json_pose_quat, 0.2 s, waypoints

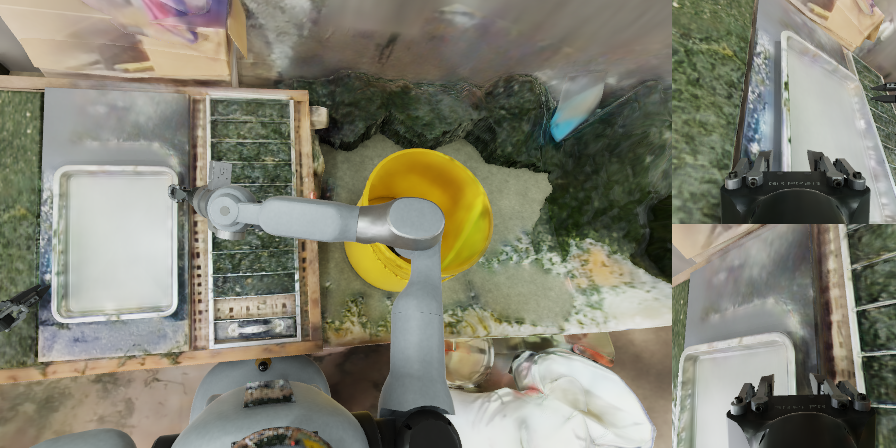R 564 213 220, 49 50 -71, 15 -85 -50, 43. L 338 518 146, 77 -49 -41, -19 -78 59, 42. Camera 134 13 1106, 35 -21 -91, -8 -98 19
{"right": {"position": [0.564, 0.213, 0.220], "rotation": [0.271, -0.926, -0.001, -0.263], "gripper": 0.043}, "left": {"position": [0.338, 0.518, 0.146], "rotation": [0.325, 0.838, 0.057, 0.435], "gripper": 0.042}}

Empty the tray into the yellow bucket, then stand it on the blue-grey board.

{"right": {"position": [0.555, 0.198, 0.245], "rotation": [0.270, -0.926, -0.002, -0.265], "gripper": 0.045}, "left": {"position": [0.332, 0.538, 0.166], "rotation": [0.321, 0.839, 0.060, 0.435], "gripper": 0.045}}
